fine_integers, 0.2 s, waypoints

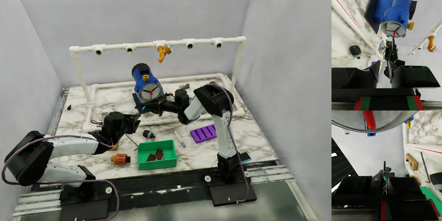R 354 25 174, 40 92 -1, -23 9 -97, 6. L 271 72 171, 89 -35 -31, 28 -11 95, 26. Camera -425 22 886, 71 -9 -70, -12 -99 0
35355,2526,17366,-15001,5102,-1253,597,27117,7246,17059,16252,11049,8087,2632

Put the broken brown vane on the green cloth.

35356,2520,17202,-15060,5084,-1190,0,27819,6354,18849,15752,10653,7845,2684
